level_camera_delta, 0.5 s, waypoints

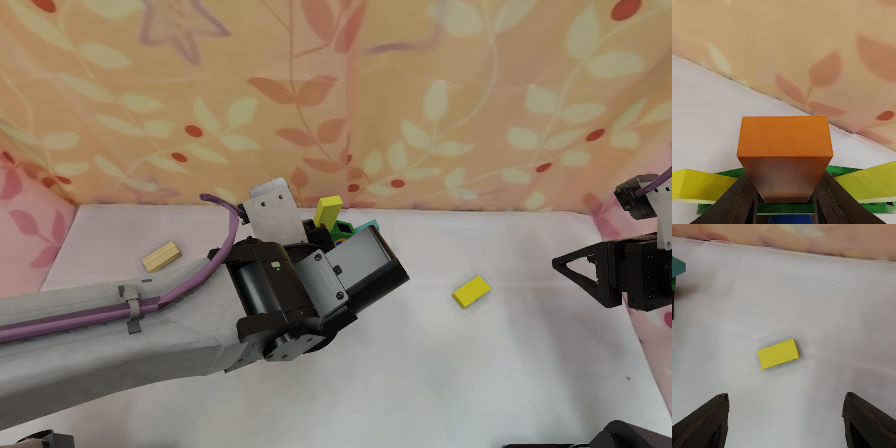R 301 384 178, -36 79 49, 93 26 27, 58. L -65 411 230, -21 56 80, 92 -17 36, 28. Camera 574, 0 86 52, 100 0 0

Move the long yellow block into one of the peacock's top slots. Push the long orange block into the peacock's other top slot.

R500500500500500500501 L500506494513498493472
